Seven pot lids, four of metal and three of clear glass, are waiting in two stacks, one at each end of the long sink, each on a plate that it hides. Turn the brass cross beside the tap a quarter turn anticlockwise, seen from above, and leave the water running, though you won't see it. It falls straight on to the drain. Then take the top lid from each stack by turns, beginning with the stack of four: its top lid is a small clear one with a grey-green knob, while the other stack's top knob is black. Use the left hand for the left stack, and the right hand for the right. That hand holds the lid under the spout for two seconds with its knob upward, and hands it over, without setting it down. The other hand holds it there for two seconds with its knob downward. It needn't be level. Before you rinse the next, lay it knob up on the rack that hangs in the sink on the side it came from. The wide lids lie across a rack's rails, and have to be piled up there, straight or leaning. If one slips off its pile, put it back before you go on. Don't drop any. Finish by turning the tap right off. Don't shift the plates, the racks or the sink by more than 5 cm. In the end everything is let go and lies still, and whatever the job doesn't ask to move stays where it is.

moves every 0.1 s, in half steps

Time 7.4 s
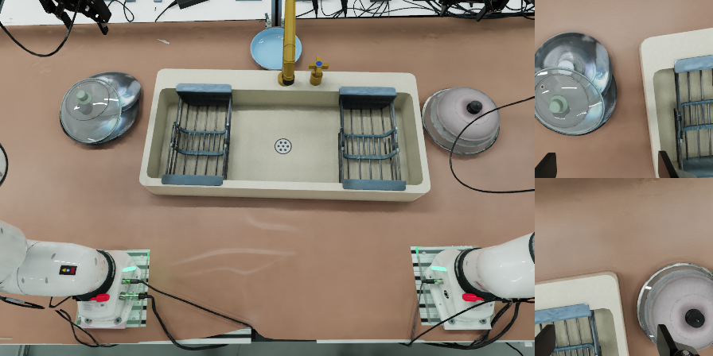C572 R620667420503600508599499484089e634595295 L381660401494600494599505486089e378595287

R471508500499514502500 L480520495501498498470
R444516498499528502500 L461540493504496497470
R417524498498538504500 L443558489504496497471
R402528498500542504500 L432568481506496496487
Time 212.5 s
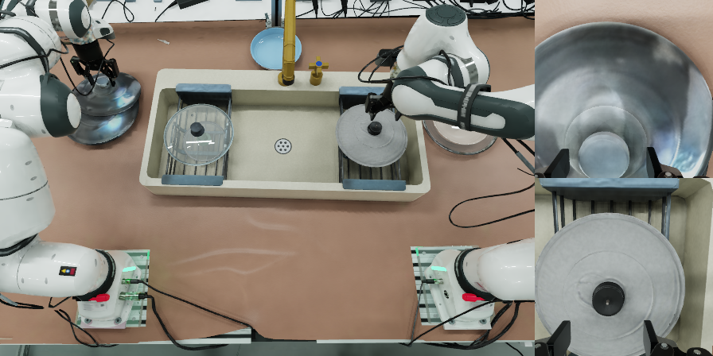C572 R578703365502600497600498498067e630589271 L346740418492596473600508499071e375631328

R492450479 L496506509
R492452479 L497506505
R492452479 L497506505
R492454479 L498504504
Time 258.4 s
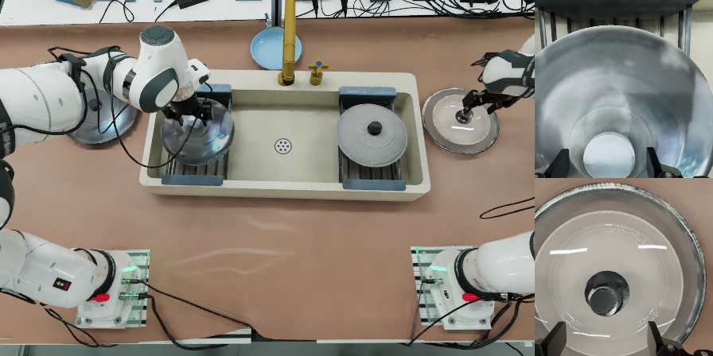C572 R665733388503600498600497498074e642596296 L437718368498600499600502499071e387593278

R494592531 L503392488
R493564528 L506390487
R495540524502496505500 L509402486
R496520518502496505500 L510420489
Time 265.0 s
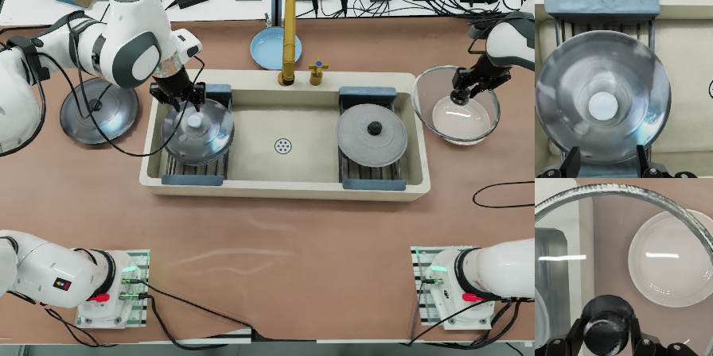C572 R633699382496600495600504500046e640589273 L442690365507600498600493500048e383590265

R403442467510502511490 L533478505500500462489
R404442470510504511490 L529476505500500462500
R404444470510504511490 L531476504500502462500
R404444470509504513490 L534476503500502462500
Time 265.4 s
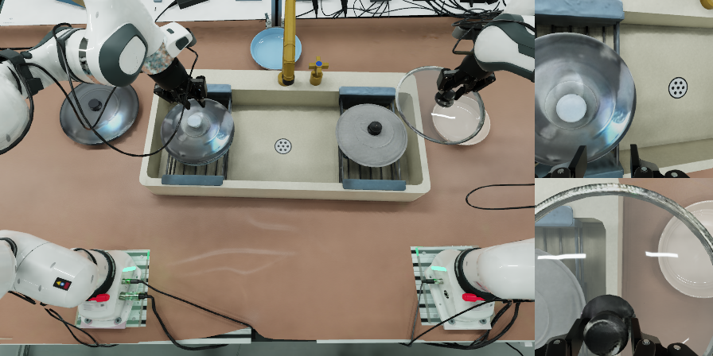C572 R619695378493600495600507500046e639588268 L448686366527596498596473500042e381590263

R404444470509502513490 L536476504501502461500
R404444470509502513490 L537478502501500461500
R405444471509504513490 L537478502501500461500
R405444471509504513490 L539478501500502462500
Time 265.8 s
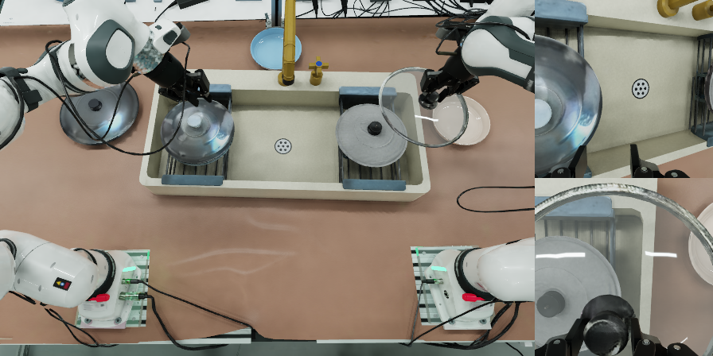C572 R605691374489599495599511500046e638588265 L453683367547588498588453501042e380590261

R406444469509504513490 L542478500500502462500
R405444471509504513490 L545478499500502462500
R405446471509504513490 L547478500501502461500
R404448474509504513490 L547478500501502461500
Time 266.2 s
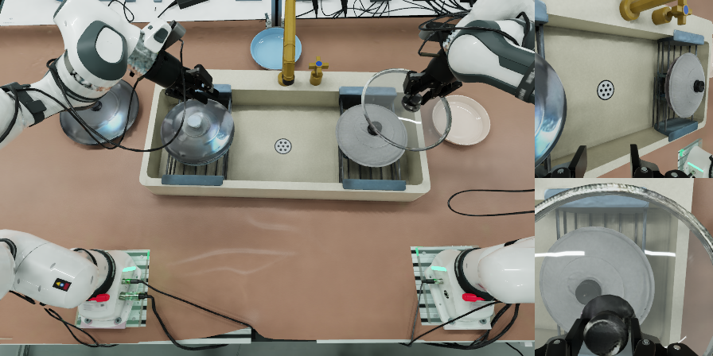C572 R592687369486599496599514500046e638588262 L460679367564576499576436501042e379590261

R405450477508504515490 L545478499501502461500
R401454484510504516490 L547478500498502462500
R400458491509504518490 L547480500498504462500
R397462502511504519490 L549480499498504462500
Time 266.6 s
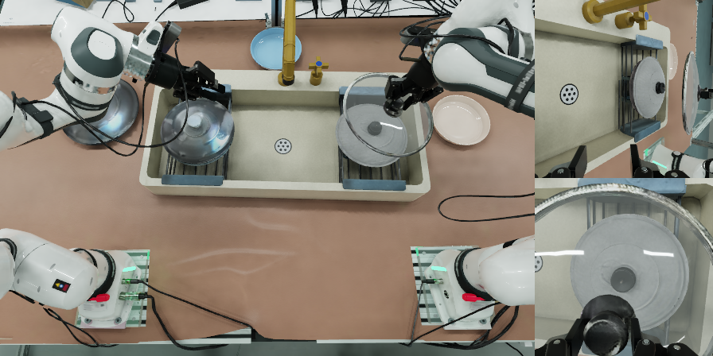C572 R578685364482598495598518500046e637588261 L465674367579562501561421501042e378590262

R394468510510504520490 L550482502497506459500
R390474517510504520490 L552484502497506459500
R389482525509506522490 L553484505497506459500
R386488530509506522490 L539492505498506472500
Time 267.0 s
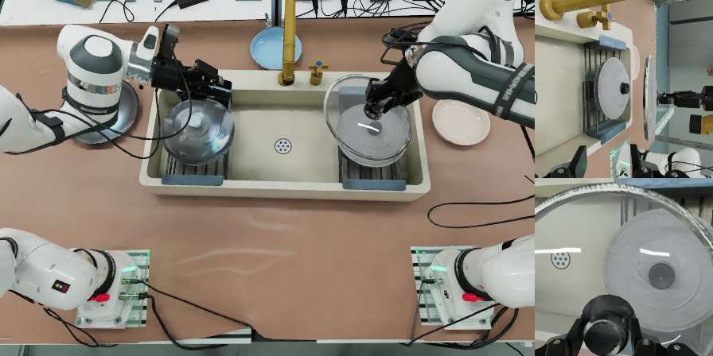C572 R564685362476597496597524500046e636588262 L471670367590544501544410500042e379590264

R384492534509506522490 L529500505498506486500
R384492534508506521490 L519502502497506492500
R384490534507506523490 L516498503498506495500
R383488533507506523490 L514498502498506495500
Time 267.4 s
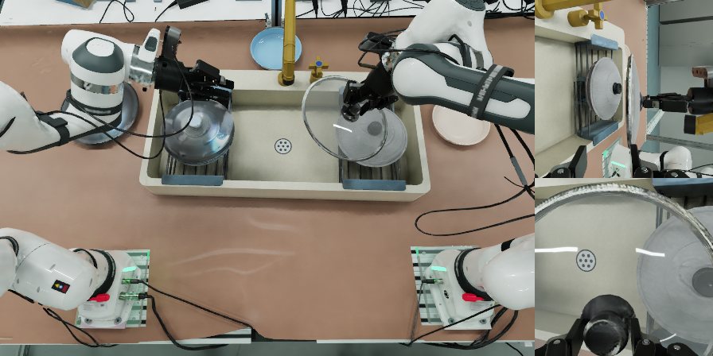C572 R550688362469595497595531500046e632588268 L472670367591541501541409501042e379590266

R384488536507506523490 L514500502497506496500
R384488536507506523490 L513502506
R382486535507506523490 L512502508
R388486536507506523490 L508502511
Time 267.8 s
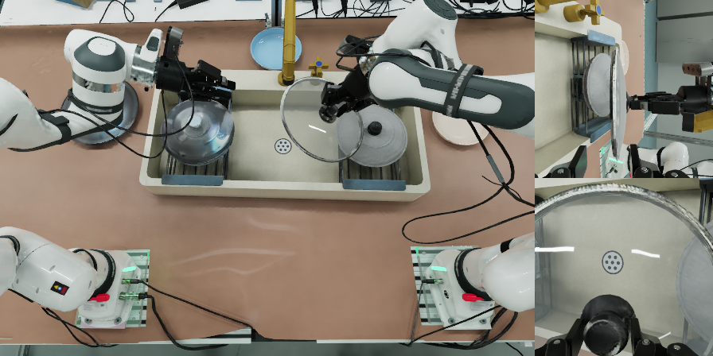C572 R535690362463593496593537501046e628589274 L474670367592539498539408501042e379590267

R400482534508506521490 L506500507
R413480534506508520490 L502500505
R437476534508508517490
R446472534506508516490 L497498496
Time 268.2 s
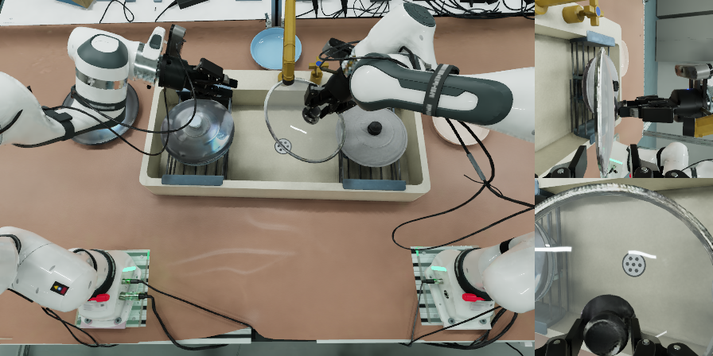C572 R525692362459591496591542501046e624591278 L474671368592539498539408501042e380590269

R452470532507508514490 L497498496
R452470532507508514490 L497498496
R454470531508508515490 L497498496
R455470530507508514490 L497498496
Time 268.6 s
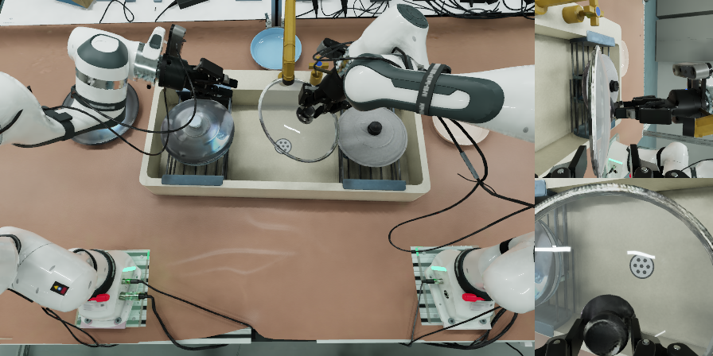C572 R521693363457590496590543500046e623591280 L474671368592539498539408501042e380590269

R459472531507508514490 L497498496
R460470530507506514490 L497498496
R459470531507508514490 L497498496
R465470532507506512490 L497498496
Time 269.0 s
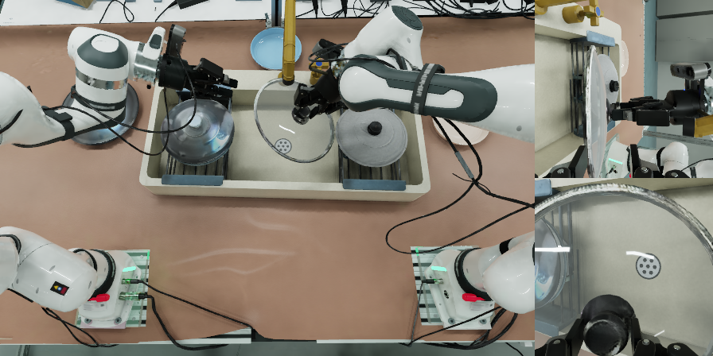C572 R518693363456590496590544500046e622592282 L474671368592539498539408501042e380590269

R470468530507506512490 L497498496
R477468531507508512490 L497498496
R479466530507508512490 L497498496
R481466531507508512490 L497500496
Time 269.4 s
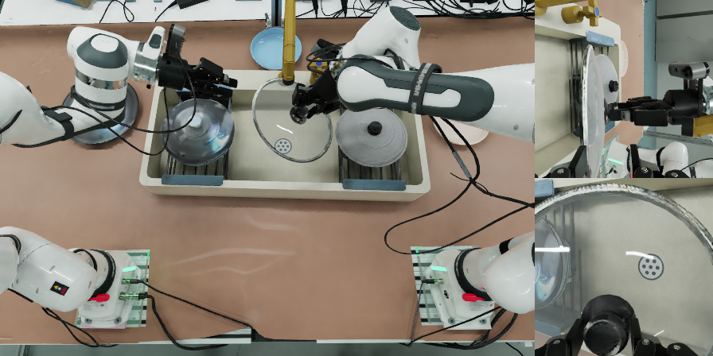C572 R517693363455589496589545500046e621592282 L474670368592539498539408500042e380590269

R482466529508506511490 L497502496
R486472524506504510490 L497502496
R492480516504502506490 L497504496
R498490508 L497504496
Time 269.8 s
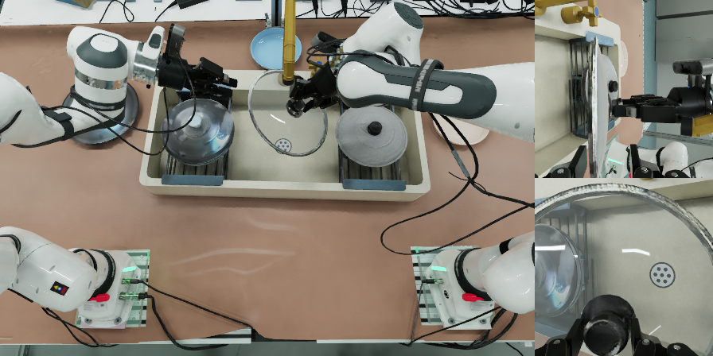C572 R514689366451587500587549498046e621592282 L474670368592539498539408500042e380590269

R505496504 L497504496
R505500503 L497502496
R504502500
R504502497
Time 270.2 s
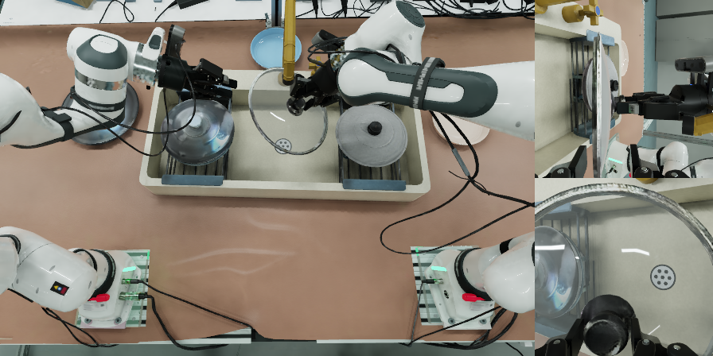C572 R515689367451587500587549499046e621592282 L474670368592539498539408501042e380590269

R502502496
R502502496
R502502496
R502502496
R504502497
R504502497
R504502497
R504502497
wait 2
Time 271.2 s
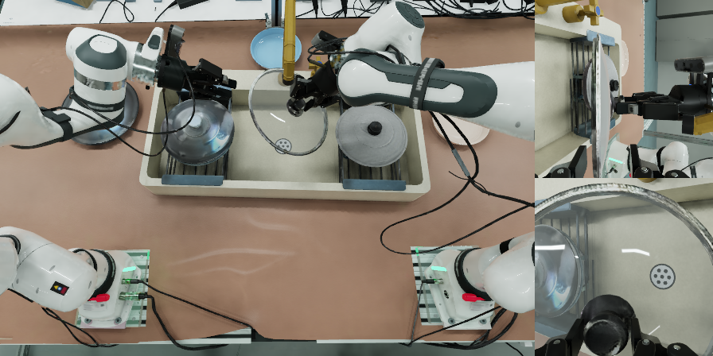C572 R515689367451587500587549499046e621592282 L474670368592539498539408501042e380590268

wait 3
R503498499500500509490 L524510500
R504500500500498520490 L547520500
R508502502499498526490 L568530501
R515502505500500529490 L582536505
